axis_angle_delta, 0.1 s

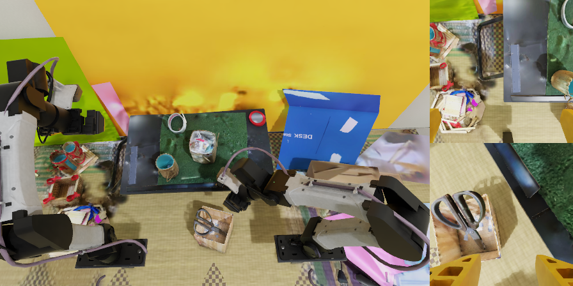R 158 -70 239, 24 47 -85, 86 -51 -4, 43. L 273 348 482, 44 -3 -90, 0 -100 3, 94. Camera -153 -20 1021, 56 0 -83, -2 -100 -1

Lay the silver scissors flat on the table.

right position: -2.2 2.4 -2.8; rotation: -0.01 -0.09 1.00 5.6; gripper: 4.3
